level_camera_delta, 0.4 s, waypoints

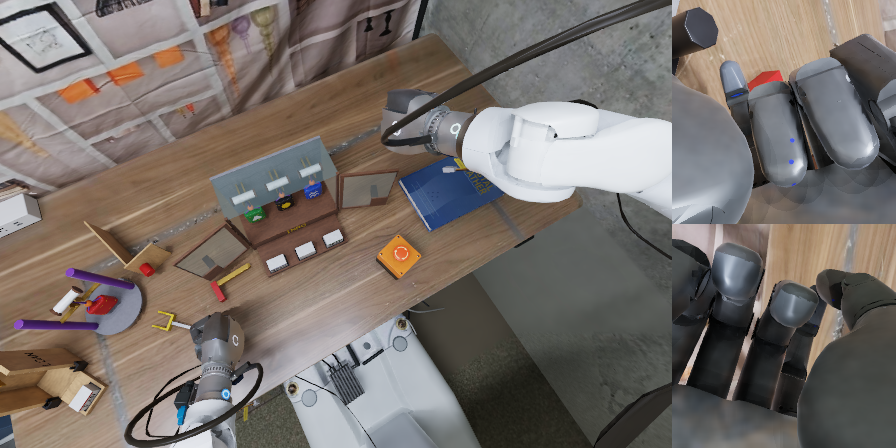R 140 471 350, 37 64 67, 87 0 -48, 0, tips -37 -156 231, -40 -161 231, -11 -127 172, 11 -127 167, 23 -134 139. L -290 717 -4, -87 47 17, 23 7 97, 41, tips -75 139 221, -75 192 222, -32 148 128, -13 151 125, 2 166 111. Camera 776, 0 94 33, 100 0 0

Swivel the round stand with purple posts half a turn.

R500500500500500500500t500500500i500500500 L464446520506496484543t491481498i490525497
